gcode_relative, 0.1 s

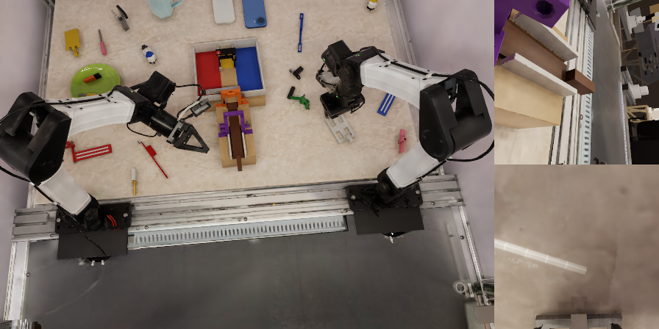R 254 -293 27, 2 1 -100, 37 -93 0, 41. L 148 84 93, -51 -78 -35, -43 -12 89, 21. Camera -143 -11 912, 28 -2 -96, -8 -100 0

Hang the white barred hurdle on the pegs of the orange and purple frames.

T1 G91 G1 X0.1 Y0.0 Z0.5 A0.0 B0.0 C0.0 S41.3
T2 G91 G1 X0.0 Y0.0 Z0.0 A0.0 B0.0 C0.0 S21.1
